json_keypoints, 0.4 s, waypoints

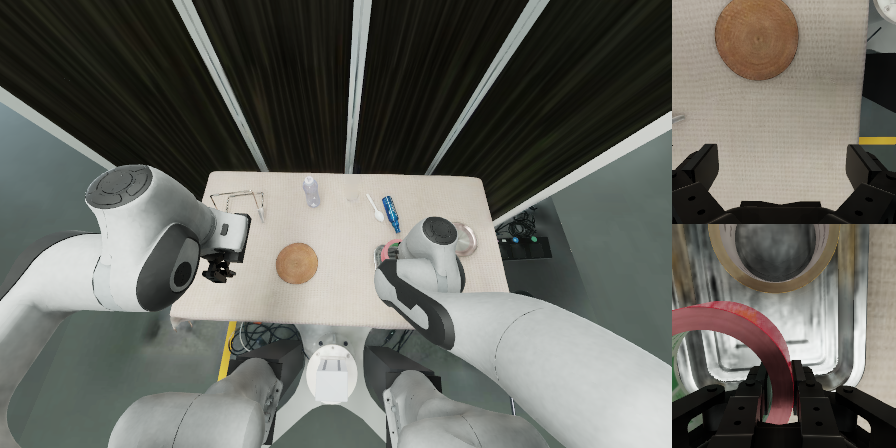R 377 -193 95, -3 1 -100, -100 -4 3, 14. L 333 260 306, 1 0 -100, -100 -1 -1, 85. Camera 205 2 864, 38 3 -93, 7 -100 0
{"right": {"points": [380.0, -193.9, 214.8, 393.9, -192.2, 94.4, 359.8, -193.5, 95.3]}, "left": {"points": [332.4, 260.2, 426.0, 281.0, 259.3, 305.5, 385.9, 260.8, 306.4]}}

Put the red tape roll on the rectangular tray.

{"right": {"points": [369.5, -188.8, 222.4, 379.5, -189.5, 102.5, 359.5, -190.1, 102.4]}}
